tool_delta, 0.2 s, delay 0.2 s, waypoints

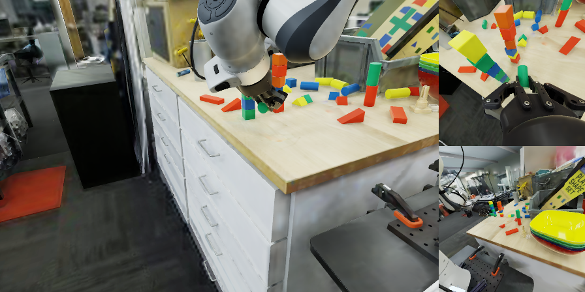R 106 240 675, 32 70 64, 76 21 -61, 29. Camera 300, -3 46 89, 100 6 0

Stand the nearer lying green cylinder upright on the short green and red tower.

R591530457500511578471
